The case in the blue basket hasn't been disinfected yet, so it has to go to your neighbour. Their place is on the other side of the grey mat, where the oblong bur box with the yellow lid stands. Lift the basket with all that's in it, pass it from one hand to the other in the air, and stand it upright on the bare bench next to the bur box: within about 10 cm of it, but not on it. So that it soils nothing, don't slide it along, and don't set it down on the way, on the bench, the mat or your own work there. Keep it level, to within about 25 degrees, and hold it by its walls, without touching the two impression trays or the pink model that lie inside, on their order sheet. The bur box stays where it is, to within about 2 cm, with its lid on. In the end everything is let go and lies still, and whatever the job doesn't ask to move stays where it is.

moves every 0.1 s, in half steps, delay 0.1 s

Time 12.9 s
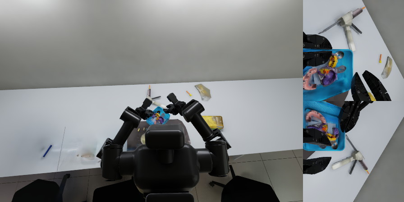C559 R517792406454578543568500573028e588752317 L491802403543578546573499432003e429756306

L501498506
R500496502 L501496506
L501496506
R500496502
R501496504
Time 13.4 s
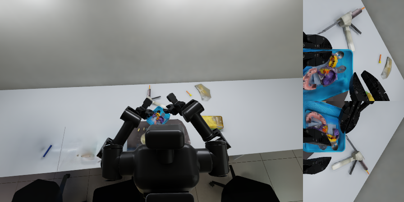C559 R517792406454578542568500573028e588752318 L491802404543578546573500432003e430756306

R500498502
hold
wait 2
R495516505
R489530510
R487536506
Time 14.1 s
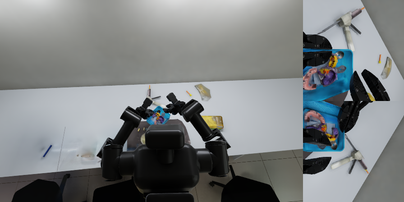C559 R517793407454578543568500573028e587752318 L491802404543578546573500432003e430756306

R490530503
R492524503
R492520503
R492518503
R494516503
